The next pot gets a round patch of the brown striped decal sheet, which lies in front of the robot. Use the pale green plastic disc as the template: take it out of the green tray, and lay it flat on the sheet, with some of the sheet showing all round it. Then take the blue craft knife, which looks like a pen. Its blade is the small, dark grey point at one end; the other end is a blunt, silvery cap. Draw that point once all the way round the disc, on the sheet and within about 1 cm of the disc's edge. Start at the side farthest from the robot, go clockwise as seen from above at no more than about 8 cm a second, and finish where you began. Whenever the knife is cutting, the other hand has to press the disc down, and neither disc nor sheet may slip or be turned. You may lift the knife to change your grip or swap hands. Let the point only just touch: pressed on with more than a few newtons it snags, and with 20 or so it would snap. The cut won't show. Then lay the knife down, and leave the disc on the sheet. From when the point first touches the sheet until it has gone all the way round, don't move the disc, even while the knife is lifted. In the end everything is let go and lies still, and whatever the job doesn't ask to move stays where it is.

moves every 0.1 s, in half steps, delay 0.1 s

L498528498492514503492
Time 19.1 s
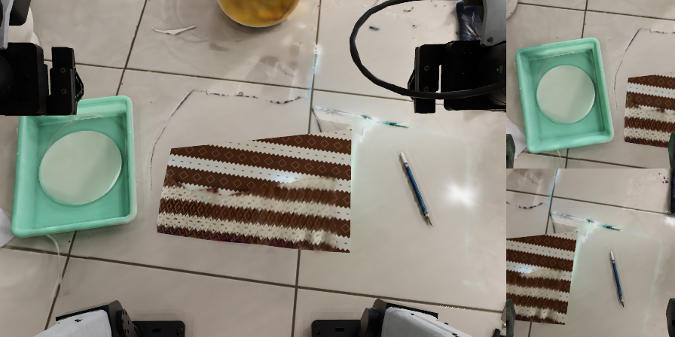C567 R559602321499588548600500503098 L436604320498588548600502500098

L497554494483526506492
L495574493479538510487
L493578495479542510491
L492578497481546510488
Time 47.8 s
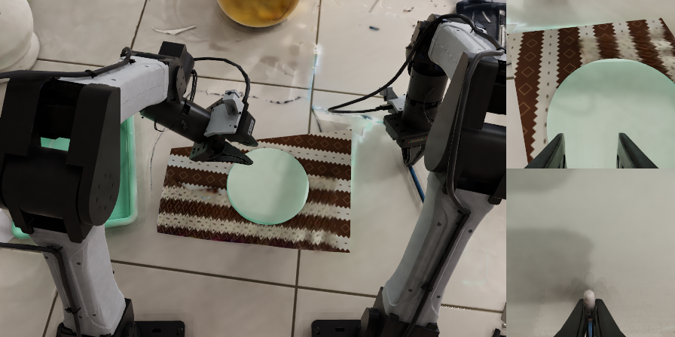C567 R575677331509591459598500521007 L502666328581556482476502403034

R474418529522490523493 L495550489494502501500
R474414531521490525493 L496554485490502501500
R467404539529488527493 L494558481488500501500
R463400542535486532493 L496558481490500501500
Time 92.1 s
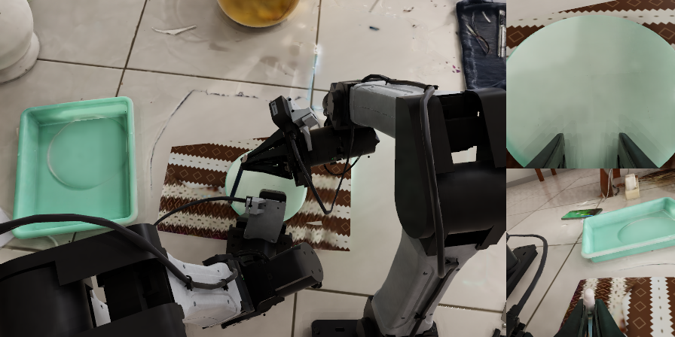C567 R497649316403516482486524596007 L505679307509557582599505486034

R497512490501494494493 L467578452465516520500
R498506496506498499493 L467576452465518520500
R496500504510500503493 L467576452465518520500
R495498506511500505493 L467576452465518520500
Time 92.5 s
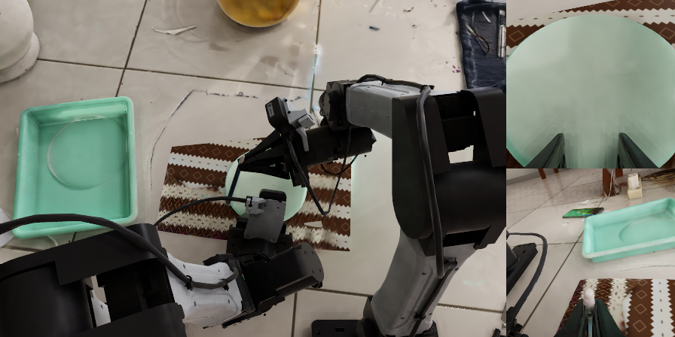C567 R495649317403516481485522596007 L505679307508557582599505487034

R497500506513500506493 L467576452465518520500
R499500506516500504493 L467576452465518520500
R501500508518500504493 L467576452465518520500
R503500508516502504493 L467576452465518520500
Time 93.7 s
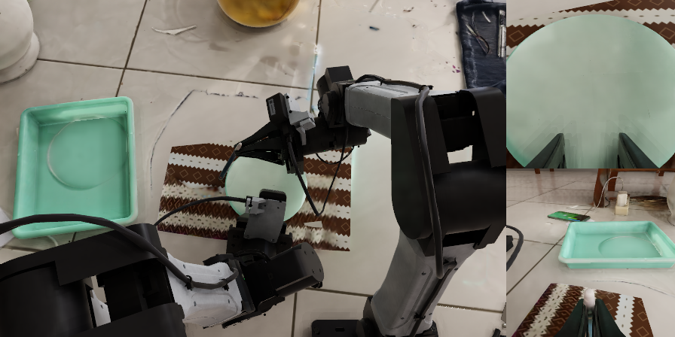C567 R494649322402513485485499599007 L505679307508557582599505487034

R520504518510508499493 L467576452465518520500
R522504517508508499493 L467576452465518520500
R525504513506508499493 L467576452465518520500
R524504515506508499493 L467576452465518520500
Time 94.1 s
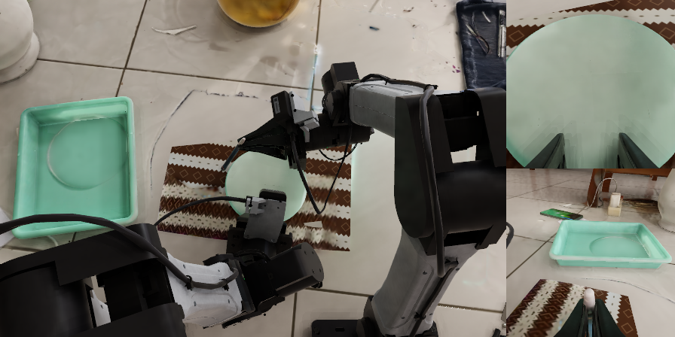C567 R496649325402513488487494599007 L505679307508557582599505487034

R524506519508508497493 L467576452465518520500
R526506519510510497493 L467576452465518520500
R530506522510510497493 L467576452465518520500
R532508518504512496493 L467576452465518520500
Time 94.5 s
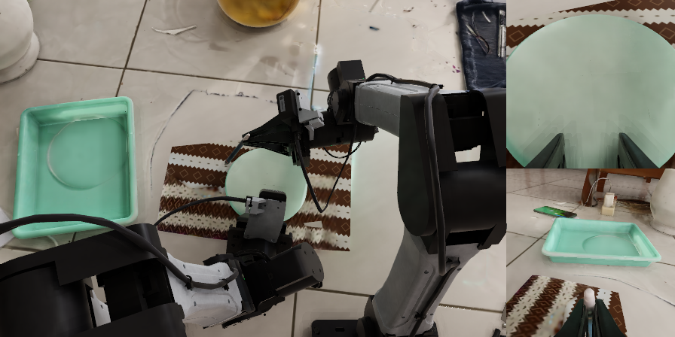C567 R498649327401513491489489599007 L505679307508557582599505487034

R528506515504510496493 L467576452465518520500
R530508516502510496493 L467576452465518520500
R531508514500510496493 L467576452465518520500
R532506516502512496493 L467576452465518520500
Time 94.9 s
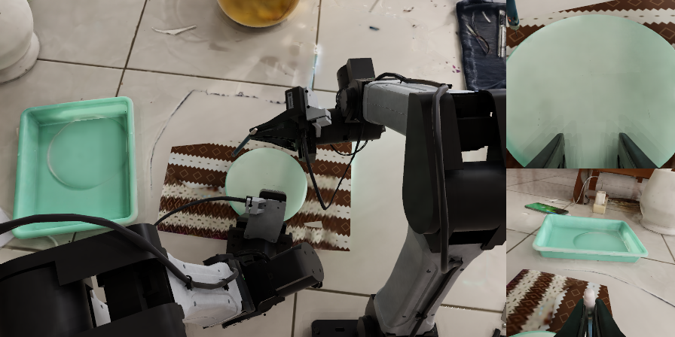C567 R501649329401513495493486599007 L505679307508557582599505487034

R532506516500512496493 L467576452465518520500
R535506512496512496493 L467576452465518520500
R535506508494512495493 L467576452465518520500
R537506510496512496493 L467576452465518520500
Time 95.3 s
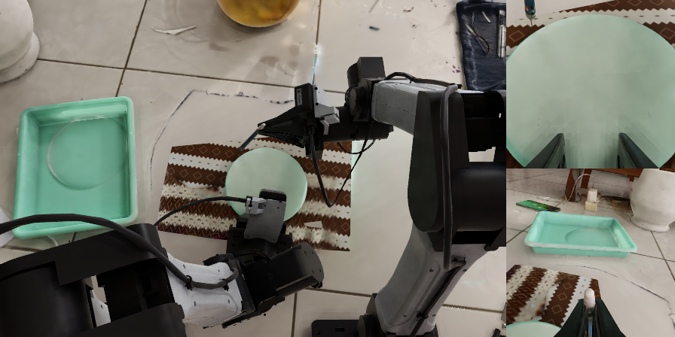C567 R504649332401513499497485599007 L505679307508557582599505487034

R537506508496512498493 L467576452465518520500
R537504510496512498493 L467576452465518520500
R537504510496512498493 L467576452465518520500
R537504510496512498493 L467576452465518520500
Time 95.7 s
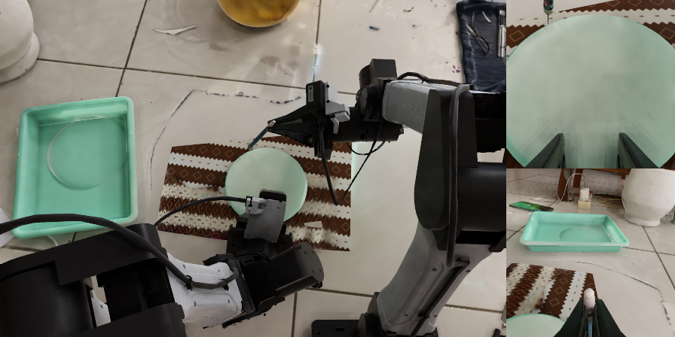C567 R509649333401513504503489599007 L505679307508557582599505487034

R539504511496514498493 L467576452465518520500
R539504511496514498493 L467576452465518520500
R540504507492514499493 L467576452465518520500
R538504502490514499493 L467576452465518520500
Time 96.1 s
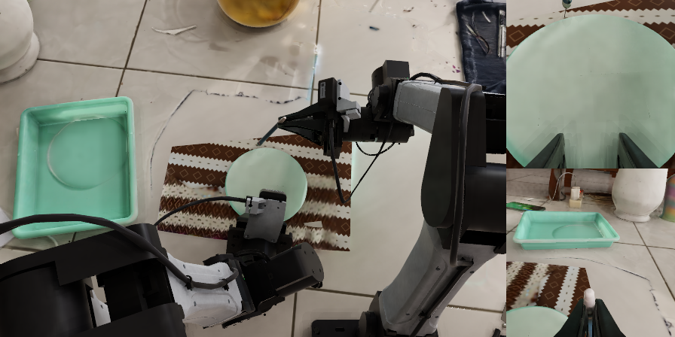C567 R513649335401513509508490599007 L505679307508557582599505487034

R540504501490514499493 L467576452465518520500
R538504498488514499493 L467576452465518520500
R536504498490512499493 L467576452465518520500
R529504495492510499493 L467576452465518520500
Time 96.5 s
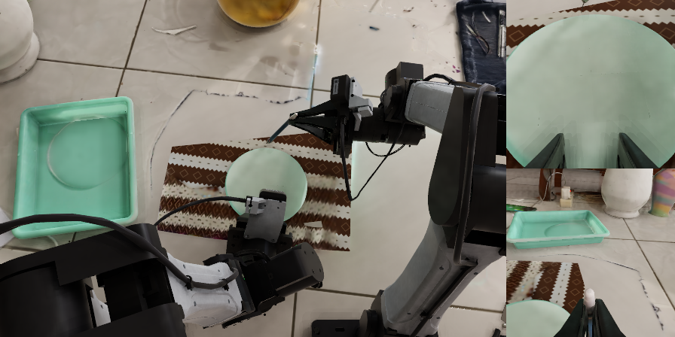C567 R517649336402513514513493599007 L505679307508557582599505487034

R521498496496508502493 L467576452465518520500
R514492498499506506493 L467576452465518520500
R510488497499504508493 L467576452465518520500
R510482497501504512493 L467576452465518520500
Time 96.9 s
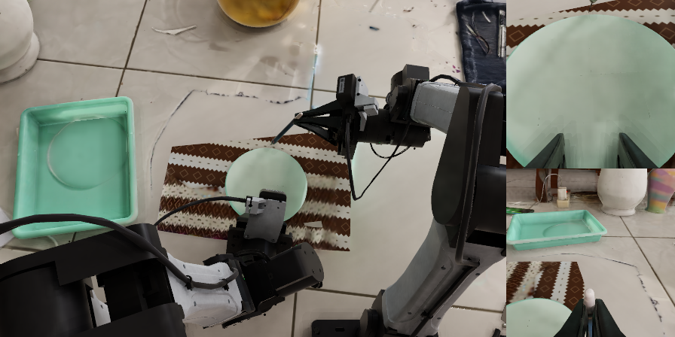C567 R519649336402512516515496599007 L505679307508557582599505487034

R510476499502504514493 L467576452465518520500
R512478501505506513493 L467576452465518520500
R511484505505506509493 L467576452465518520500
R511488505503506506493 L467576452465518520500
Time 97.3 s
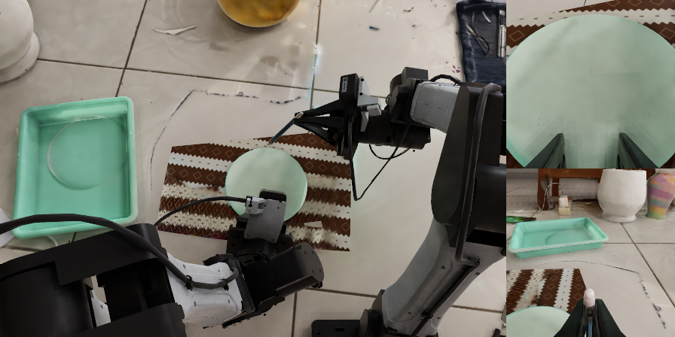C567 R518647336402508516515497599007 L505679307508557582599505487034

R512490499499504506493 L467576452465518520500
R511490495495504506493 L467576452465518520500
R511490495497504506493 L467576452465518520500
R508492497 L467576452465518520500
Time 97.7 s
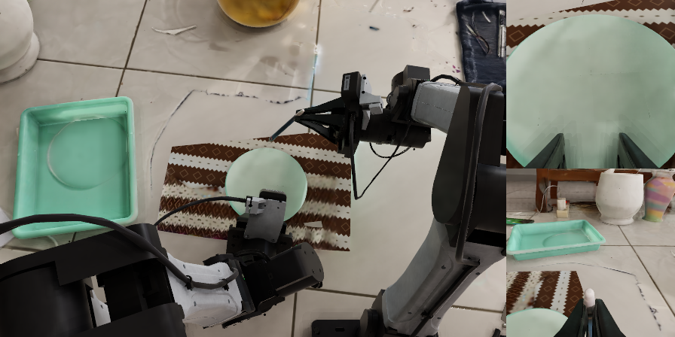C567 R519646336402507517516497599007 L505679307508557582599505487034

R504494496 L467576452465518520500
R502496496 L467576452465518520500
L467576452465518520500
L467576452465518520500
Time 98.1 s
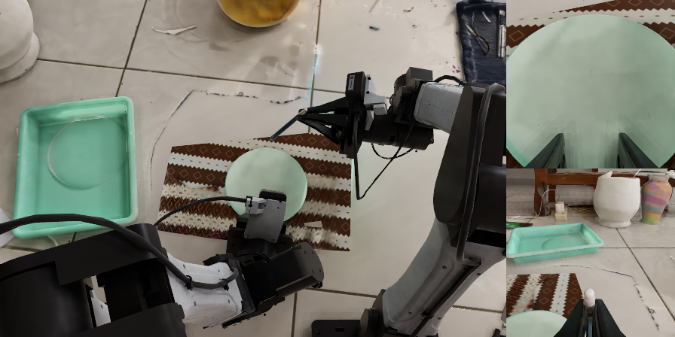C567 R520646336402505518518497598007 L505679307508557582599505487034

L467576452465518520500
L467576452465518520500
L467576452465518520500
L467576452465518520500
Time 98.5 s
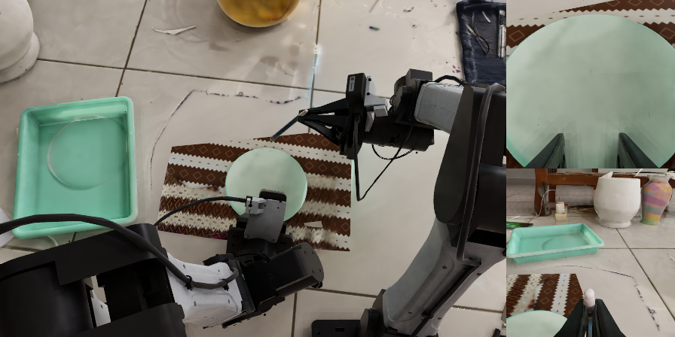C567 R520646336402505518518496598007 L505679307508557582599505487034

L467576452465518520500
L467576452465518520500
R521474510499506490493 L476552465474512513500
R540448519498510482493 L485528476485508506500
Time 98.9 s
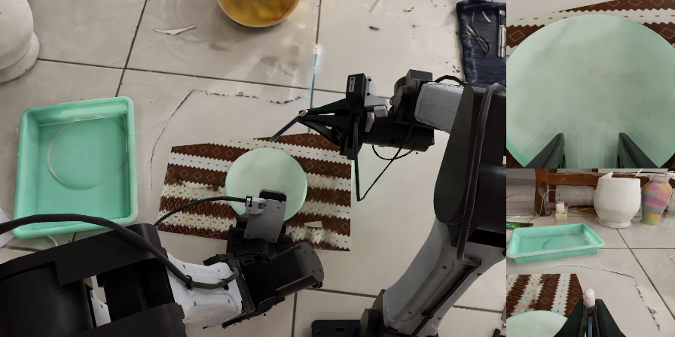C567 R520645336402505518518497598007 L505679307508557582599505487034

R553442516500512466493 L493506489494504499500
R551448510505508454493 L500484500503500492500
R545480495500504446493 L509462511512494485500
R544504487497502441493 L516442522520490480500
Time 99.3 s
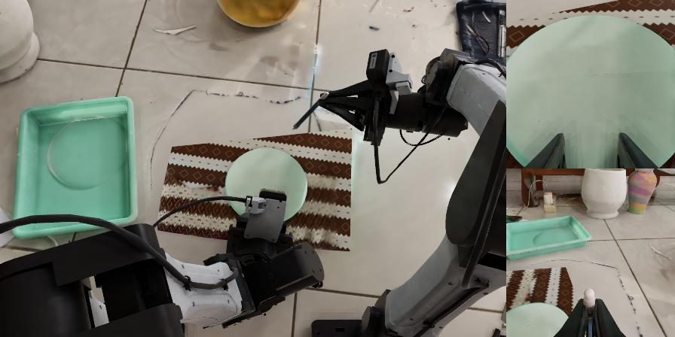C567 R528636338405518524524497597007 L505679307508557582599504487034

R542522481497498439493 L520422533529486475500
R545528479495496439493 L524410539533484474500
R545530479496494443493 L497408528522490482500
R542528481498494445493 L470408517509496495500
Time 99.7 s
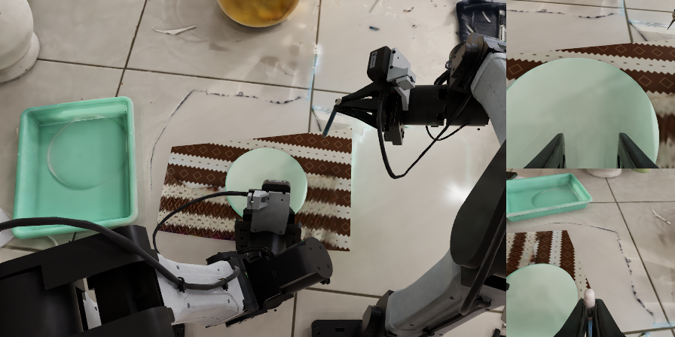C567 R534637335412543523523495597007 L509669311510546588599494492034

R538524482500494452493 L459410507502500498500
R540522480497494453493 L450420510494506501500
R543522479497494453493 L447432508483512504500
R542520483497494457493 L455440509482516502500
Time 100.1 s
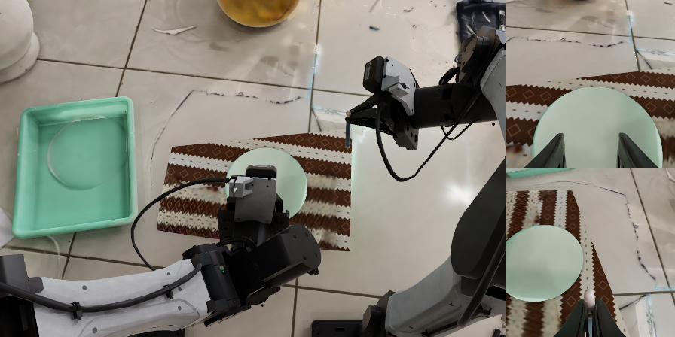C567 R539641332423561519519493598007 L501657312508547588600496493034

R547522479497492453493 L461444508478522501500
R555524476496490449493 L457450505471526507500
R545516479497492459493 L474464501477524503500
R551516480495492455493 L480462500478528499500
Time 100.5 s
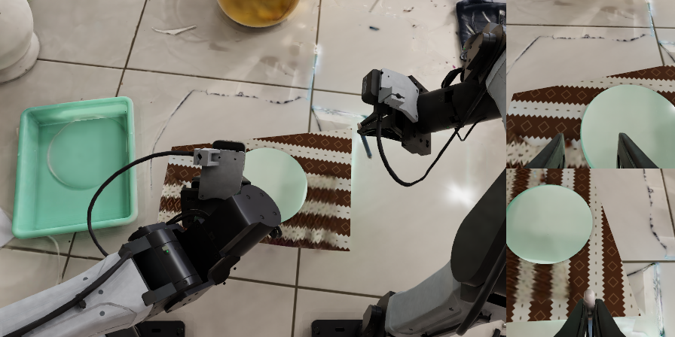C567 R544644329435575514513494599007 L490648313508559581599500490034

R555518476494490451493 L468468498473530505500
R564520471492490445493 L456462501469532507500
R568520470492488443493 L462456502469536505500
R570522470491488441493 L466462498469540505500
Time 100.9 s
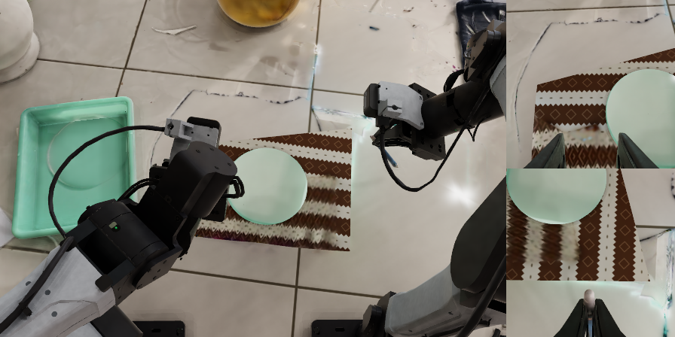C567 R552648325454588507508496600007 L478644313509574566598504483034

R570524468489488440493 L468466498469542505500
R568528470487488438493 L490478499480536500500
R568530470487490438493 L510486499492530497500
R561536473487490438493 L519492496499522494500
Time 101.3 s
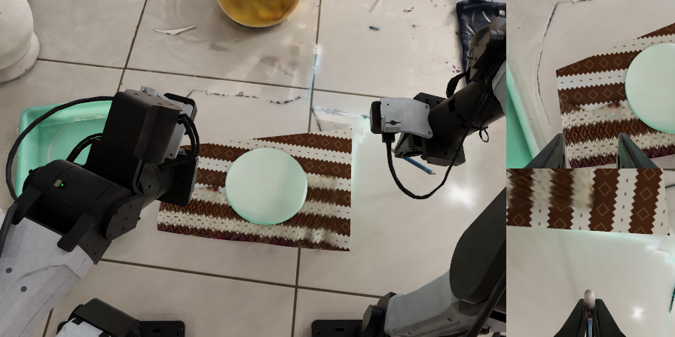C567 R560651321474597502504499600007 L472640314512583555596504472034

R559538477487492438493 L512492497501512494500
R553544480491496437493 L506492501500508496500
R548548483493498437493 L504492500500506496500
R546556487497502437493 L504494500
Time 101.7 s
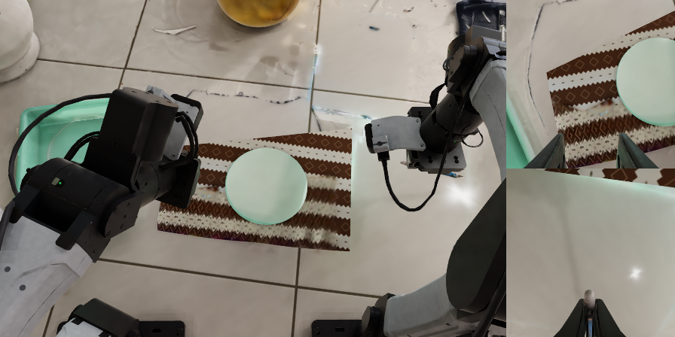C567 R566658319500600498498502600007 L474640313516583553594503467034

R546560489499504437493 L504496500
R536540486498504451493 L502498500
R530536485496504461493
R525538493500504468493
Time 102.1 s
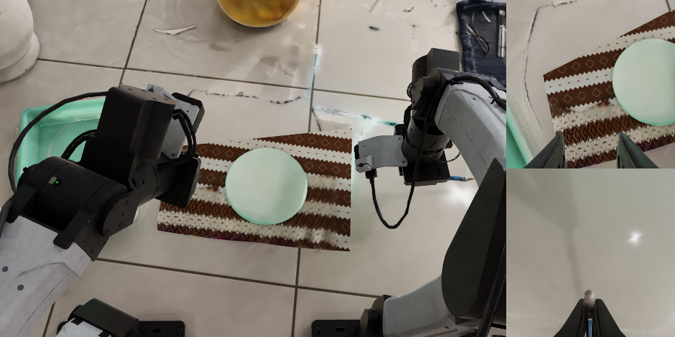C567 R571667319525597500499501600007 L475639313519583553594501465034

R519544490497502471493
R514544483495502475493
R512534485494502479493
R510528487494502483493
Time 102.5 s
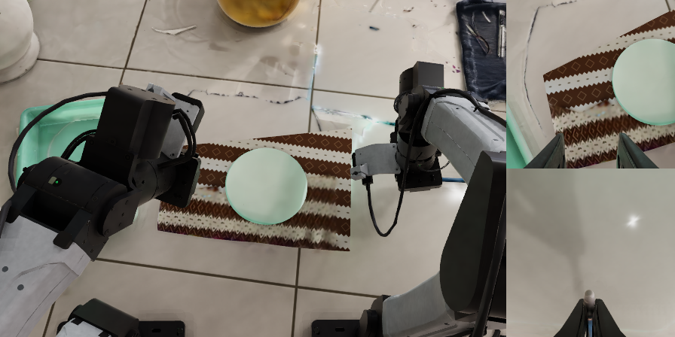C567 R572673319532595501499499600007 L475639313519583553594501465034

R509526489496502485493
R507528489495500487493
R505526489495500487493
R505526489495500487493
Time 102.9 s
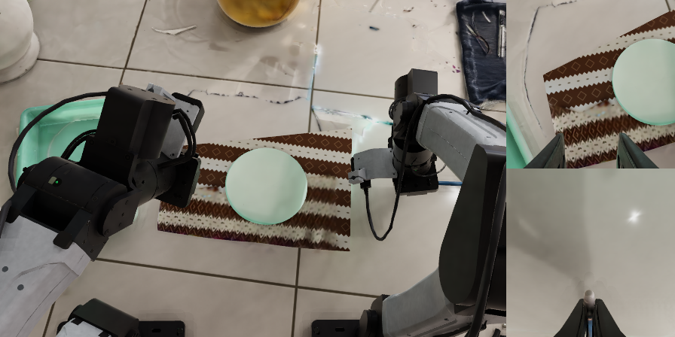C567 R573676319534594501500499600007 L475639313519583553594501465034

R505524489495500487493
R503520488495500489493
R503514488495500489493
R503512490495500491493
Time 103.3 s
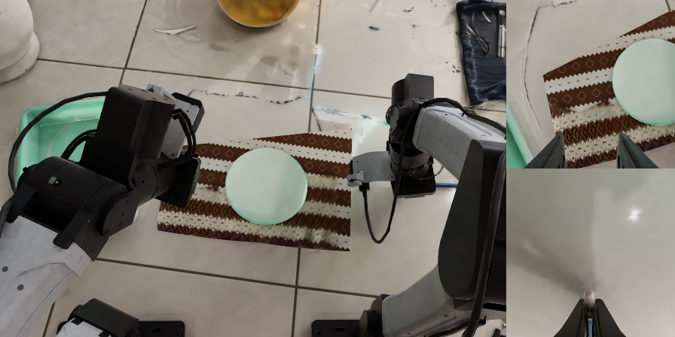C567 R573678319535593501500499600007 L475639313519583553594501465034

R503512490495500491493
R503512490495500491493
R501512490495500491493
R501510490495500493493
R501506492
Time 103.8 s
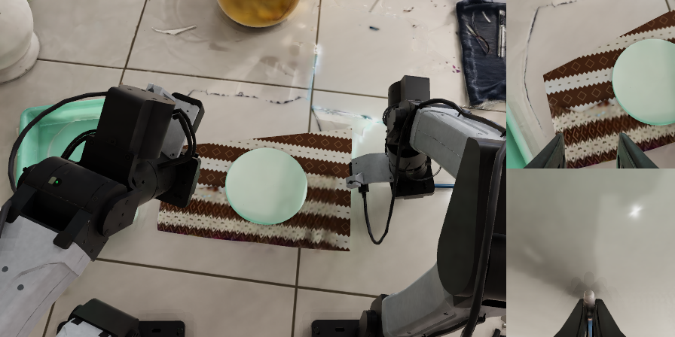C567 R573679318538592500500500600007 L475639313519583553594501465034

R500504496
hold
hold
hold
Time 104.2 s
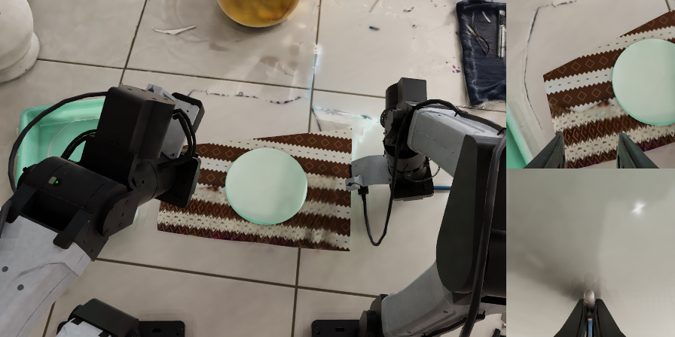C567 R574679318540592499500501600007 L475639313519583553594501465034

hold
R498500500500500500525
R498500500500500500525
R498500500500500500517
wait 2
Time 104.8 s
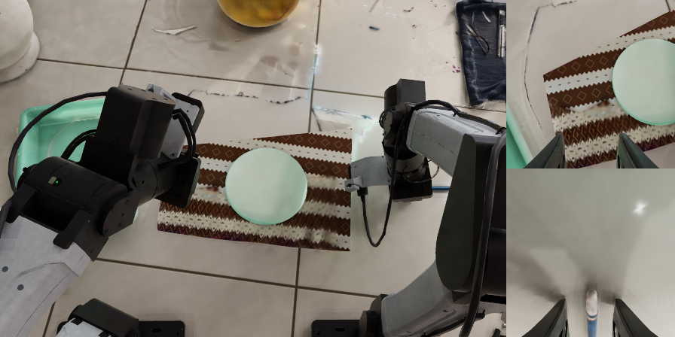C567 R573680317540592498501502600031 L475639313519583553594501465034

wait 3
R502468502502500502500
R502438502502502504500
R507400509507510509500
R513370526519518514500
R517370524522526521500
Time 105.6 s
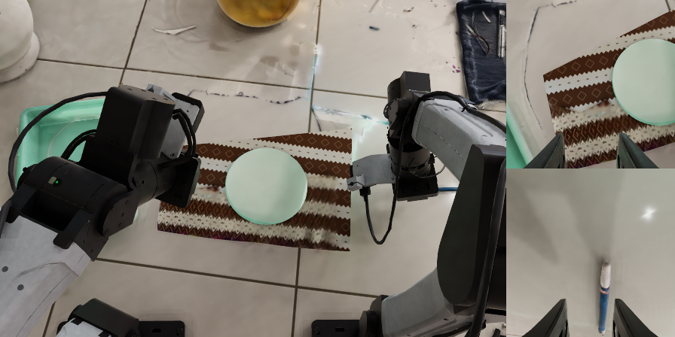C567 R573669315535593493502507600031 L475639313519583553594501465034

R520380518521532525500
R517398514521534527500
R515406512521534529500
R513412510521534529500
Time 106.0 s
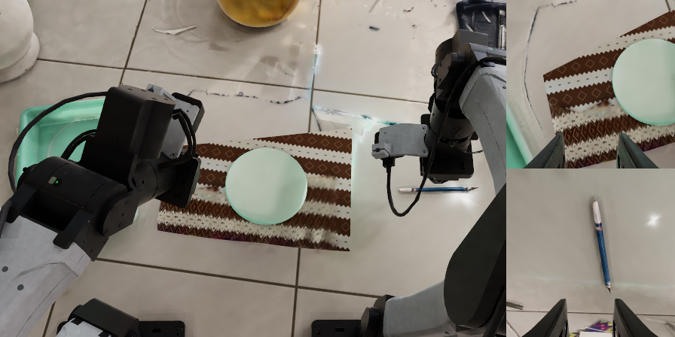C567 R576652315523597492519504598031 L475639313519583553594501465034

R513416510521536531500
R513422510519536530500
R513428510519536530500
R509454511514524522500
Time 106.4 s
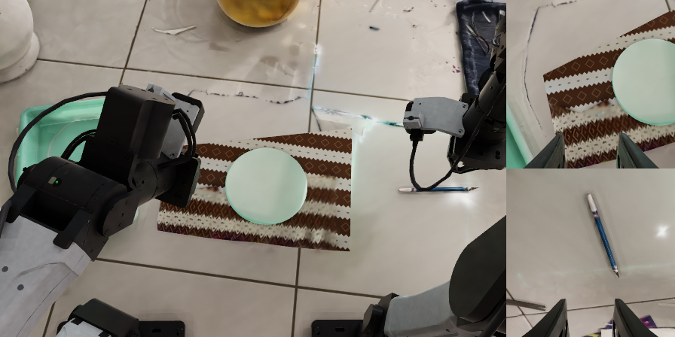C567 R578641315509599495534502594031 L475639313519583553594501465034

R503478510511514513500
R499490508505506509500
R503492506503506506500
R506492505504504504500
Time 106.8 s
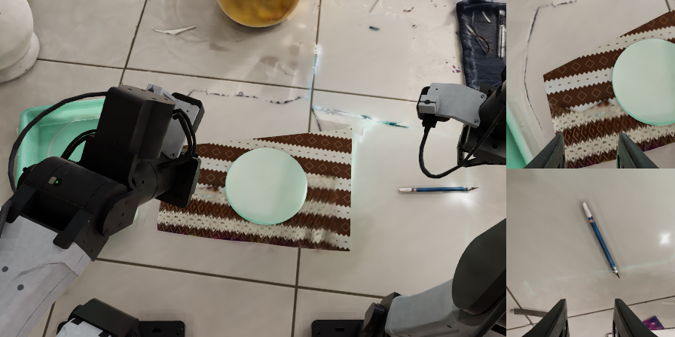C567 R578638316502600498540501592031 L475639313519583553594501465034

R507490505504504502500
R506492503
R504494502
hold
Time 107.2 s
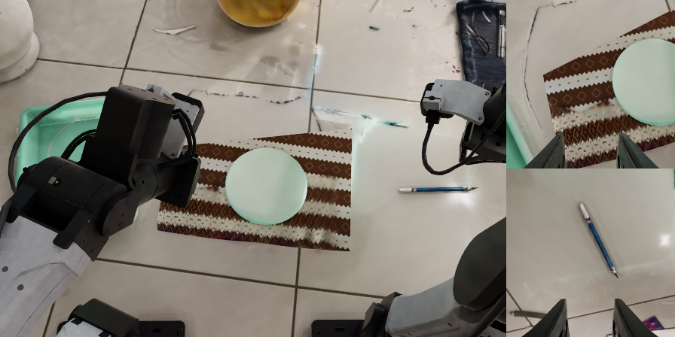C567 R579637316501600499541501591031 L475639313519583553594501465034

hold
hold
hold
hold
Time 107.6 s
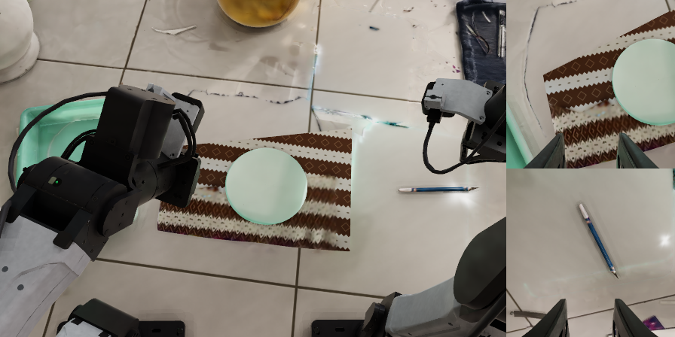C567 R579637316500600499541501591031 L475639313519583553594501465034

hold
hold
hold
hold
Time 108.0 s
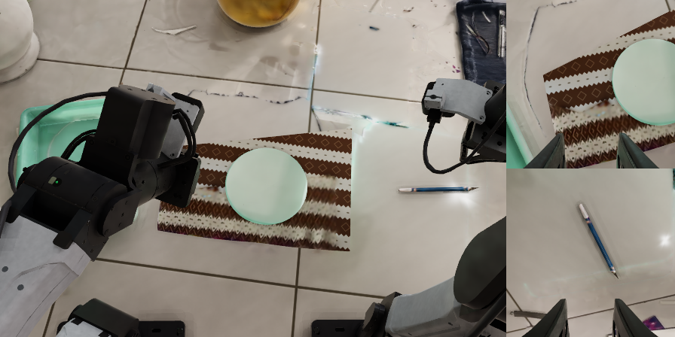C567 R579637316500600499541501591031 L475639313519583553594501465034

hold
hold
hold
hold
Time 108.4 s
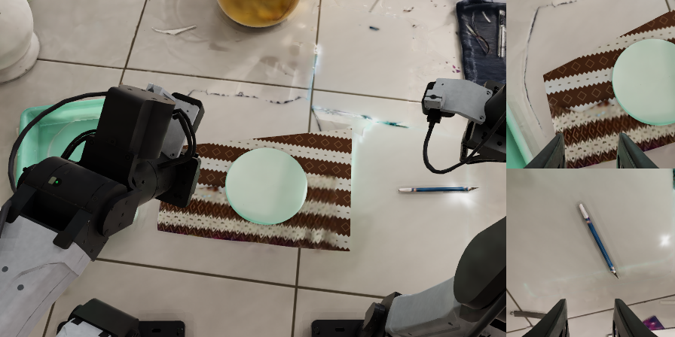C567 R579637316500600499541501591031 L475639313519583553594501465034

hold
hold
hold
hold
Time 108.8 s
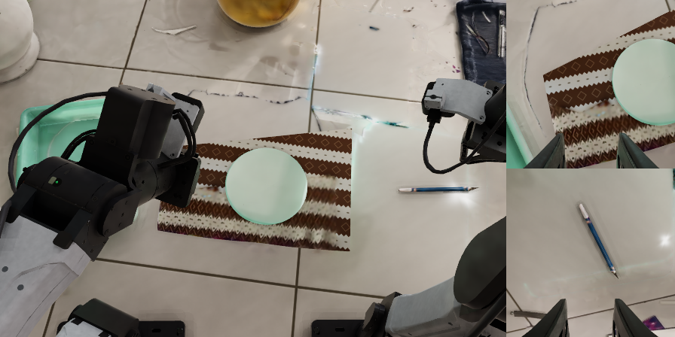C567 R579637316500600499541501591031 L475639313519583553594501465034

done
